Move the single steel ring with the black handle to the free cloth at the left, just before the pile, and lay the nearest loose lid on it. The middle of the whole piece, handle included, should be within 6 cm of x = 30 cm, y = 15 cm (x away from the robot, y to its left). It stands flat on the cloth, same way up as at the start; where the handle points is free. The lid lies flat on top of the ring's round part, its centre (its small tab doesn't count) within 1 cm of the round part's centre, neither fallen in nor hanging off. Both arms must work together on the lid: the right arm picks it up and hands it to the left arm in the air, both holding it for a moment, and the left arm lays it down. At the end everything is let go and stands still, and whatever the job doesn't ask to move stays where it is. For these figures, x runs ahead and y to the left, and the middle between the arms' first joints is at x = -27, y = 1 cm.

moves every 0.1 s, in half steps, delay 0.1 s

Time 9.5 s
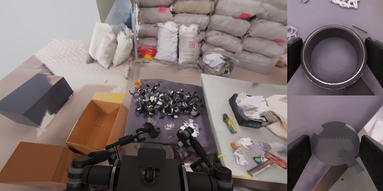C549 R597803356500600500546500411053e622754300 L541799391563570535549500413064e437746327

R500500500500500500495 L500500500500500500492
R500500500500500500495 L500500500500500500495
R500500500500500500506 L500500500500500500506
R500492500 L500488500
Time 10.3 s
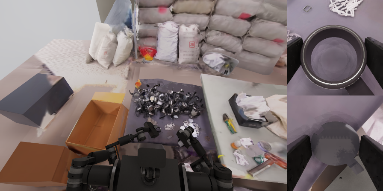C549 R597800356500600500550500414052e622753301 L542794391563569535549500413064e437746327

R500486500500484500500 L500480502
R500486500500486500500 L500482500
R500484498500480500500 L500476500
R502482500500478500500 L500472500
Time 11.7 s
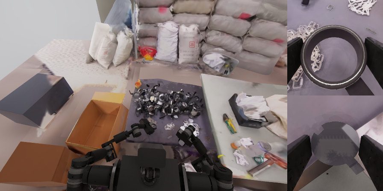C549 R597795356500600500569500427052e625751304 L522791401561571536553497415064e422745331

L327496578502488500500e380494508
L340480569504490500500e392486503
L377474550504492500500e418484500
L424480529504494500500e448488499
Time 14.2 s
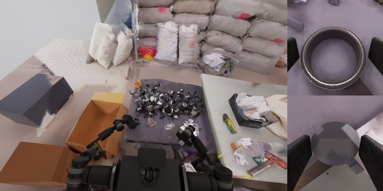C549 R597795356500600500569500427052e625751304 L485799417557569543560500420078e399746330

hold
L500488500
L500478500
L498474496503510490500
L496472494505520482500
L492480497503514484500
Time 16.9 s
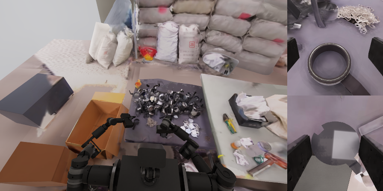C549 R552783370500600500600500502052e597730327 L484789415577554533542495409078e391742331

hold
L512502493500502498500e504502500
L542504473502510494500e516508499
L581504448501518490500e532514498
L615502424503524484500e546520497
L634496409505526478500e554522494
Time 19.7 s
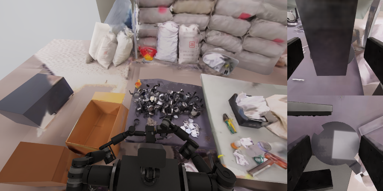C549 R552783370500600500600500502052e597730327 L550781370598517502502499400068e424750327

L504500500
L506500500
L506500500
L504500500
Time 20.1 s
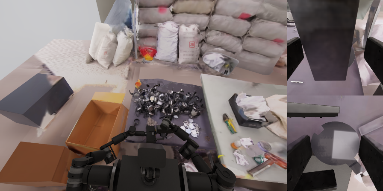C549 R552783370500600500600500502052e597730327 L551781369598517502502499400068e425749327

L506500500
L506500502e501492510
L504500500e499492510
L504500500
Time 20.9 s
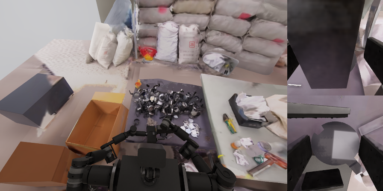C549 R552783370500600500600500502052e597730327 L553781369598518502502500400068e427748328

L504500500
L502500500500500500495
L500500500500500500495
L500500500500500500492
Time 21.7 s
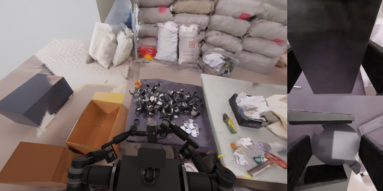C549 R552783370500600499600500502052e597730327 L554781370598518502502500400053e428748328

L500500500500500500492
L500500500500500500495
L500500500500500500495
L500500500500500500506
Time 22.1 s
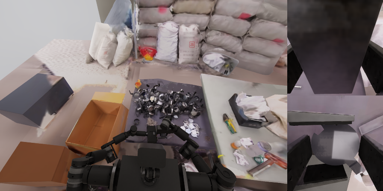C549 R552783370500600499600500502052e597730327 L554781370598518502502500400052e428748328

hold
hold
hold
R500500500500500500514
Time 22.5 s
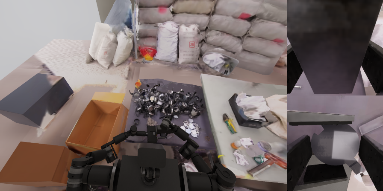C549 R552783370500600499600500502052e597730327 L554781370598518502502500400052e428748328

R500500500500500500511
hold
hold
hold
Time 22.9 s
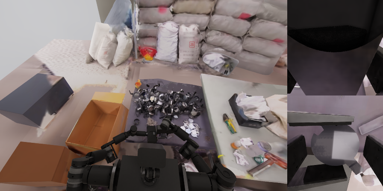C549 R552783370500600500600500502063e597730328 L554781370598518502502500400052e428748328

hold
R500488500
R500476500
R500472500
R500472500
R500472500
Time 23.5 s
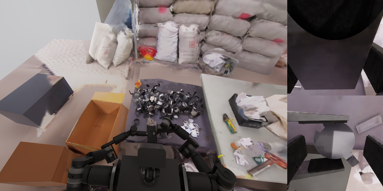C549 R552777370501600500600499502063e596728329 L554781370598518502502500400052e428748328

R500484500
R500496500
hold
hold
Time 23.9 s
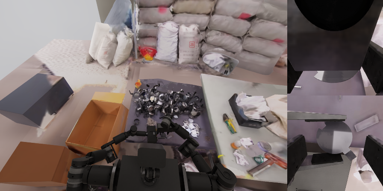C549 R552775370501600500600499502063e596727329 L554781370598518502502500400052e427748328

L487502515498496500500e492504497
L448510556496484498500e471514492
L397518603496472496500e445522484
L345526637494462498500e428526475
L310526649496456500500e418526467
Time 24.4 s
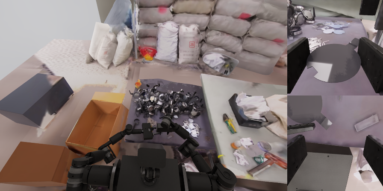C549 R552775370501600500600499501063e596727329 L534783390597515520521496402052e418751325

L287526641502454502500e415522464
L293516616504460504500e423514465
L327508584504468506500e440508472
L393504547502480504500e465504480
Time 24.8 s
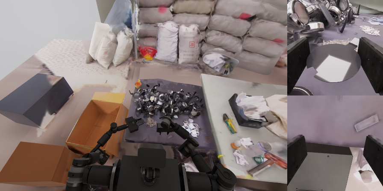C549 R552775370501600500600499501063e596727329 L495786413587516546547498412052e404755319

L457504517500492502500e487500493
L492500503
hold
hold
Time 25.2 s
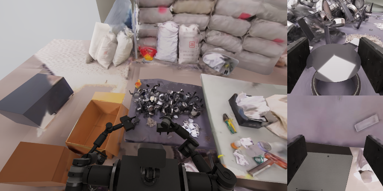C549 R552775370501600500600499501063e596727329 L485787418584517552552499415052e400755317

hold
L502514500
L502524498
L502518498
L500514500
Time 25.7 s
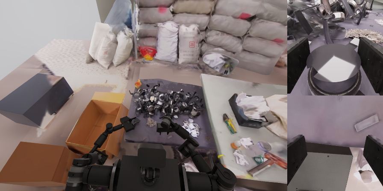C549 R552775370501600500600499501063e596727329 L486791417584518551552500415052e402756317

L502514500
L502508500
L500504500
L500502500500500500514
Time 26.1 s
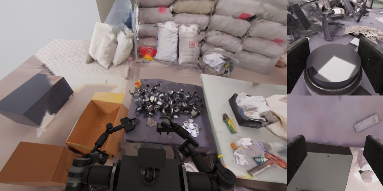C549 R552775370501600500600499501063e596727329 L486793417584518551552499415052e403756317

L500500500500500500514
hold
hold
hold
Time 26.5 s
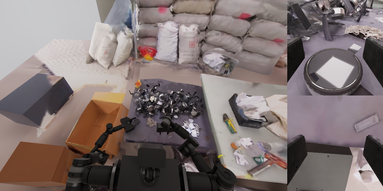C549 R552775370501600500600499501063e596727329 L486793417584518551552499415066e403756317

hold
L498490500
L496480498
L492478495
L487480491
L487482491
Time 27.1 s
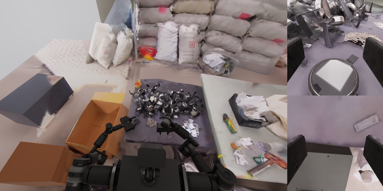C549 R552775370501600500600499501063e596727329 L485787416584517551552499415066e399756316

L487480493
L487478493
L487478493
L492482495
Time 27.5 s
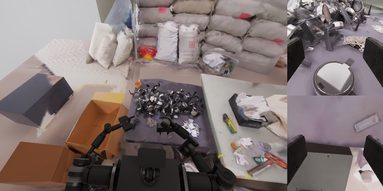C549 R552775370501600500600499501063e596727329 L482783415584517551552499415066e395756314

L496494496
hold
hold
hold
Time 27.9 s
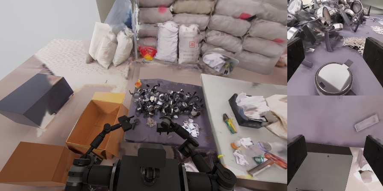C549 R552775370501600500600499501063e596727329 L482781414584517551552499415066e393756313

hold
hold
hold
hold
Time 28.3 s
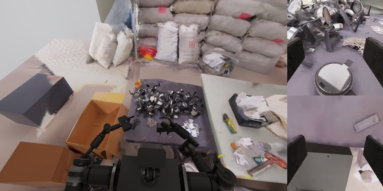C549 R552775370501600500600499501063e596727329 L482781414584517551552499415066e393756313

hold
hold
hold
hold
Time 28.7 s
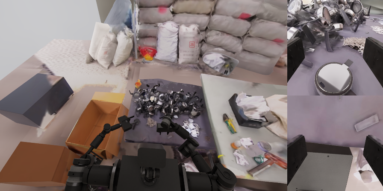C549 R552775370501600500600499501063e596727329 L482781414584517551552499415066e393756313

hold
hold
hold
hold
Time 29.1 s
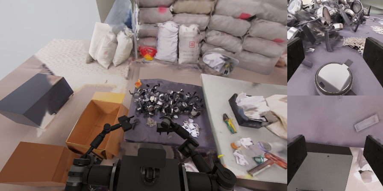C549 R552775370501600500600499501063e596727329 L482781414584517551552499415066e393756313

done
